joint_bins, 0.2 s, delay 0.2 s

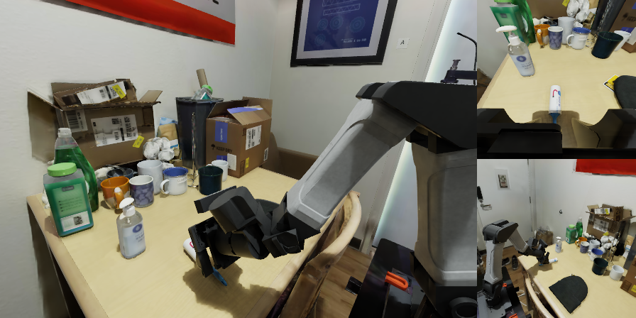R joints 29 107 44 26 29 19, 399 143 44, 84 -9 -53, -9 -100 3, 64. Camera 107 409 425, 61 -72 -33, -75 -66 5

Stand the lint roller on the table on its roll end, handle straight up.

126 139 134 133 128 128 221
